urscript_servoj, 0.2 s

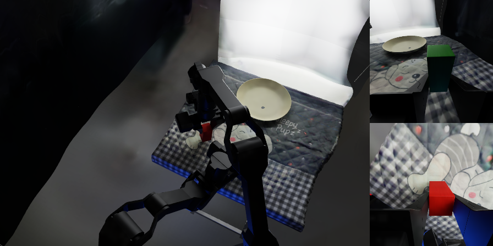R joints 1 128 109 -73 0 0, 426 -244 67, -3 0 -100, 2 -100 0, 28. L joints -63 141 90 33 1 0, 294 -337 64, 42 -86 -30, -90 -44 0, 23. Camera -123 -13 959, 55 -16 -82, -28 -96 0
servoj([0.0154, 2.2314, 1.9073, -1.2745, -0.0054, -0.0080]) # right
rq_move(173) # right
servoj([-1.1009, 2.4569, 1.5793, 0.5711, 0.0102, -0.0034]) # left
rq_move(185) # left

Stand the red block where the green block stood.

rq_move(205) # right
servoj([-1.1238, 2.5906, 1.8153, 0.4689, -0.0370, -0.0174]) # left
rq_move(217) # left
